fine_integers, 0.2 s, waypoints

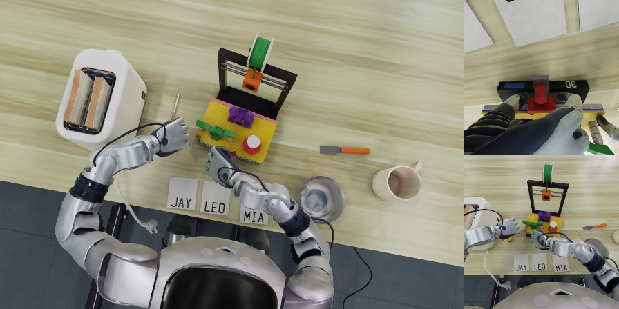R 240 41 70, 36 -9 -93, 20 98 -1, 36, tips -3 71 136, -1 121 133, -11 81 86, -26 81 86, -39 85 77. L 270 176 87, 19 25 -95, 48 -87 -13, 91, tips -8 43 135, -11 156 125, 12 82 88, 27 82 88, 40 86 80. Camera 132 14 819, 17 1 -98, 19 -98 2
23967,4053,7026,2773,27529,-701,3589,-269,7073,13556,-89,12060,13337,-1146,8063,8638,-2635,8144,8576,-3928,8484,7670,27038,17571,8709,-28321,-7095,-3671,9100,-816,4327,13514,-1094,15649,12486,1170,8180,8808,2681,8204,8819,4013,8588,7950

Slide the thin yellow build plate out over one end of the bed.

23797,3972,5879,2739,27537,-752,3413,-265,7061,13560,-86,12071,13339,-1146,8063,8639,-2635,8144,8576,-3928,8484,7669,27826,19675,9163,-28310,-7415,-3974,9100,-817,4327,13515,-1094,15649,12486,1170,8180,8808,2681,8204,8820,4013,8588,7951
